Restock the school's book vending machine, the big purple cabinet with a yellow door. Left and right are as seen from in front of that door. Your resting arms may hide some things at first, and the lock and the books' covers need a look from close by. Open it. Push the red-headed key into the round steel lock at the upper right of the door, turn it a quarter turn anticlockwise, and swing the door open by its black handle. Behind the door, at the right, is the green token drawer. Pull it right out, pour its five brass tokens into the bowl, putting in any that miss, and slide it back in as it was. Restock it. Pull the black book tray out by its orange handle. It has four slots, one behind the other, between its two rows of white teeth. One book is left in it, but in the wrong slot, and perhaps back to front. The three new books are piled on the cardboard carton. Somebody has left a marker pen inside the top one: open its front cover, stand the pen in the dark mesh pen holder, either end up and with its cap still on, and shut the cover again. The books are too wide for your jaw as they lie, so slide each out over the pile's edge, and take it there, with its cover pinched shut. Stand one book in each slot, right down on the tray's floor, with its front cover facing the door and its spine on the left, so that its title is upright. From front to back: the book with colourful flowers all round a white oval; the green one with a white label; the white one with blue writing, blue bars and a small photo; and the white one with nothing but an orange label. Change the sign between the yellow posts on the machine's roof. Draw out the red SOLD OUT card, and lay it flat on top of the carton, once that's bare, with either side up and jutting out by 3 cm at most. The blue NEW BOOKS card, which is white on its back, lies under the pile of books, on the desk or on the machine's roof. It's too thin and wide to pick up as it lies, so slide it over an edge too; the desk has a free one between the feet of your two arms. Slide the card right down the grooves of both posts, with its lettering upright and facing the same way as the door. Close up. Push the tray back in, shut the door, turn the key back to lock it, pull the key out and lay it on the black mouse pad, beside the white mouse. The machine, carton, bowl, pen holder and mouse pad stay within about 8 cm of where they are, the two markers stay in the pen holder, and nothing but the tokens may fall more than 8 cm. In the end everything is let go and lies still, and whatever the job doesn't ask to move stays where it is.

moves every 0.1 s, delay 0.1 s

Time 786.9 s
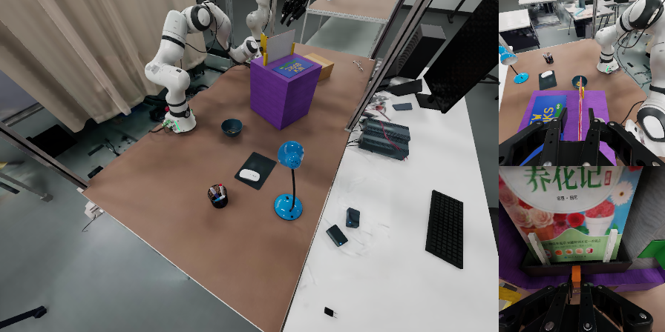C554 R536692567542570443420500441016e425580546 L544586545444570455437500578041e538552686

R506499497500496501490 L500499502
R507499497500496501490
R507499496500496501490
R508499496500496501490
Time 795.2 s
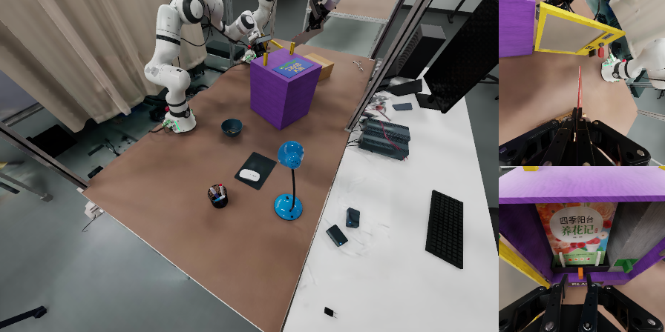C554 R529657577539573444420497440036e419567538 L598620623465581547470443576004e555561682

R482435498513502521500 L524570540540525503497
R485437496516502521500 L524568536541525504497
R491440492519501520500 L524566535541524504497
R495442490522500519500 L525565534542523504497
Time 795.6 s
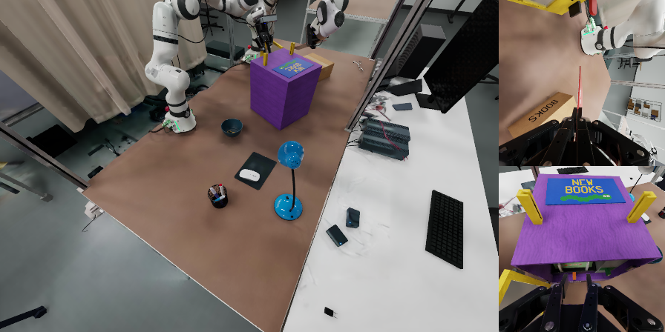C554 R528630572526584452418493443036e419561528 L606643633482556581486417555004e560574670

R503450483525499518500 L527562534540521504497
R509457477528497518500 L528560534539519504497
R518471467527495516500 L525550531533515504497
R525482460526494515500 L523541528528512504497
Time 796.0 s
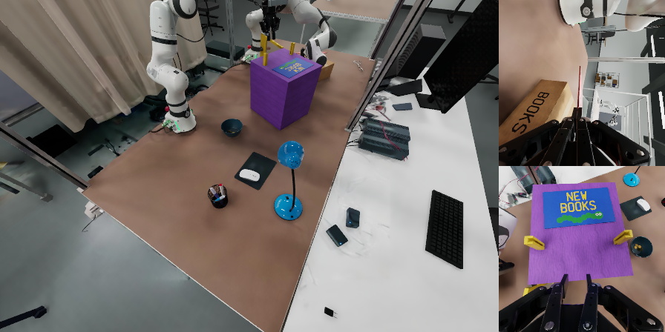C554 R532607560514595473418496442036e421556518 L614665642502523597496403523004e563590658

R529497458521493513500 L518525522520508504497
R531506459517493512500 L514512516515505503497
R529514469512493510500 L509499509510503503497
R528518478509493508500 L506492504507501502497
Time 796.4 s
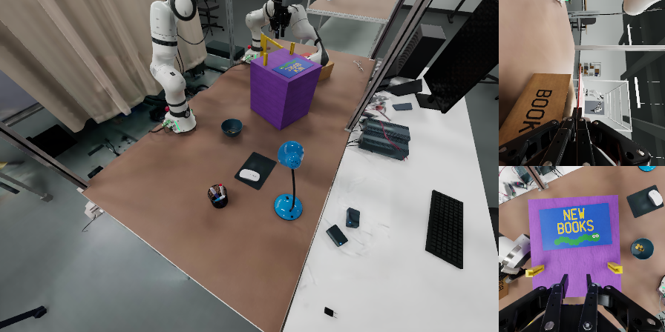C554 R541599539506600493420501439036e426555508 L618677649511505599498400505004e564602654

R523521493506494506500e534522500 L503489501505501502497
R518521503505495506500 L502489501505500502497
R511521515504496505500 L501489501505500502497
R506519521504496505500 L502489502505500502497
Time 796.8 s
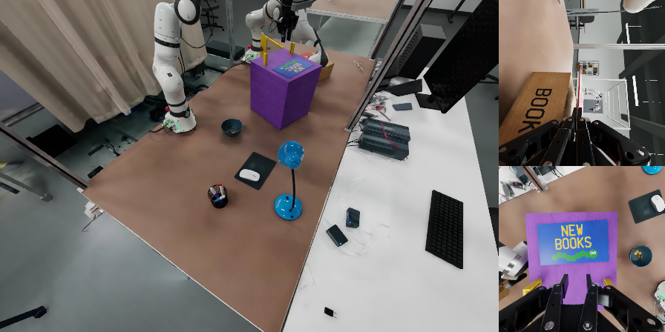C554 R547599528504600497422501437036e432558505 L619677649512503599498400504004e564603654

R503519524504496505500 L501492501504500502497
R502519525504497505500 L501495501
R502520524504497504500
R502520523504497504500
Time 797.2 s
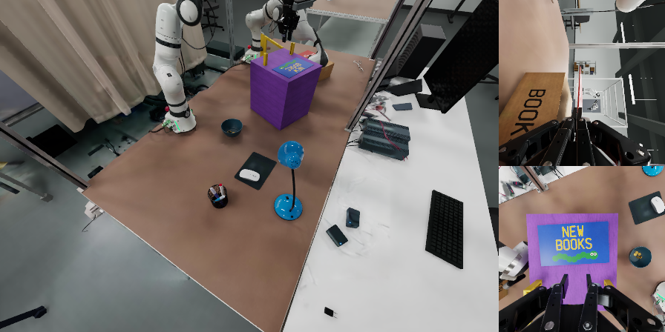C554 R548599528503600497423500437036e433559506 L619675649512500599500400500004e564603653

R502519518503498504500
R502513512502499503500 L500502500
R502506505 L500502500
hold
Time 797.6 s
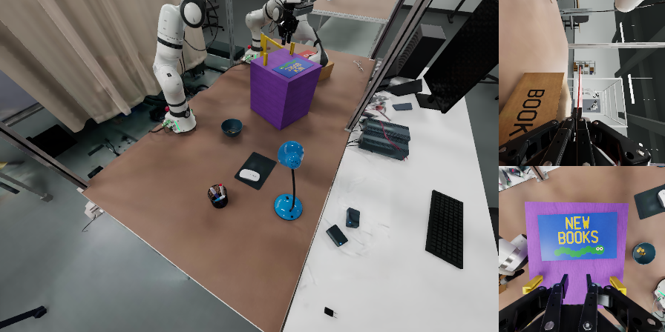C554 R549604533500600499424499435036e436561507 L620674650512500599500400500004e564603653

R499496500
R498496500
R498498500
R498500500
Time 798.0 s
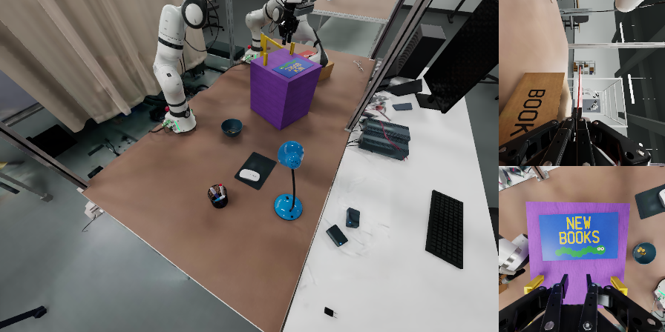C554 R549604533500600500424500435036e437562507 L620675650512500599500400499004e564603653

R498501500
R498501500
R498501500
R498501500
R498501500
R498501500 L499508500
R498501500 L500516500
R498501499 L500523500
R498501499 L500527499
L500525499
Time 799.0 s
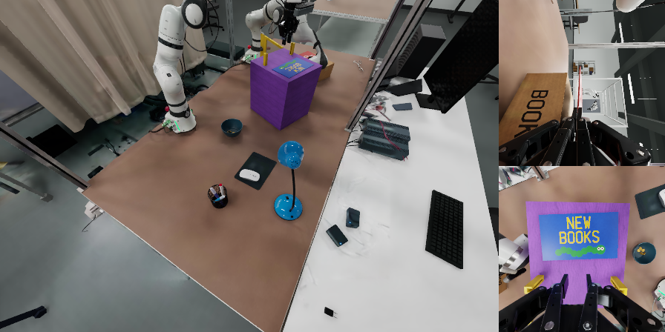C554 R549604533499600500424499435036e437562507 L619678650511499599501400499004e564605653

L501521498
L502516498498500498497
L502513497497500498497
L503510498497501498497
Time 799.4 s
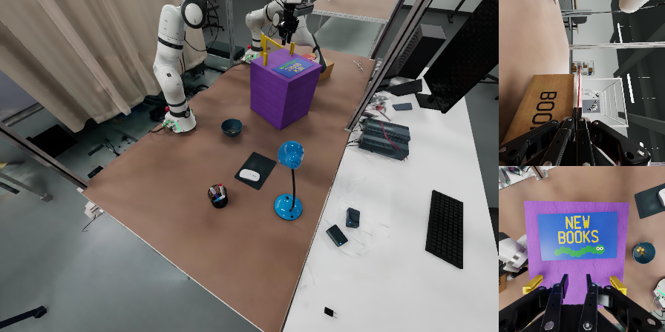C554 R548604533499600500424499435036e437562507 L619683650511498599502400498004e565610652

L502508498497501498497
L502507498497501498497
L502506498497501498497
R502500500 L502507498497501498497
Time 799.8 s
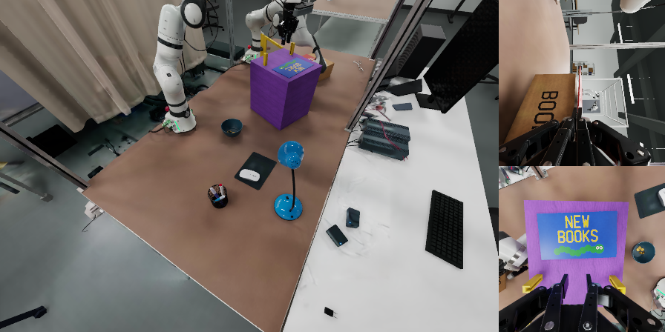C554 R548604533499600500424499435036e436562507 L619683650511498599502400498004e565610652

R502500500 L502507499498501498497
R502500500 L502506499
L501504500
L500503500
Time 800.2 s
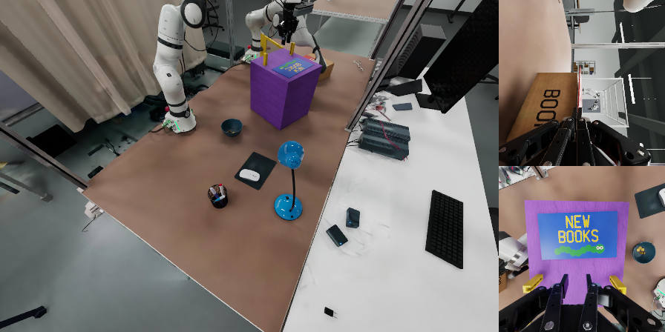C554 R548604533499600500424500435036e436562507 L619684649512499599500400499004e564611652

hold
hold
hold
hold
L499500500499499501521
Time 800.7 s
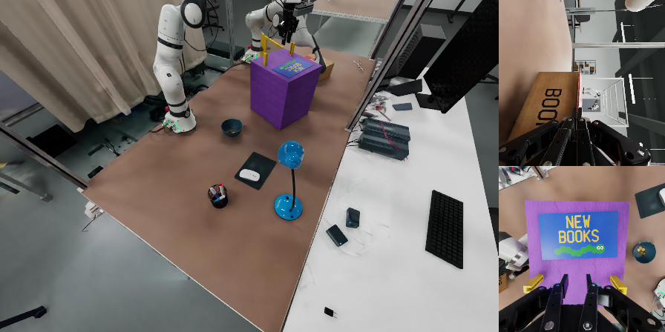C554 R548604533499600500424500435036e436562507 L620685649512499599500400500004e564611652

L499500501499499501521
L499500500499499501519
L499500500500499501509
L493500496
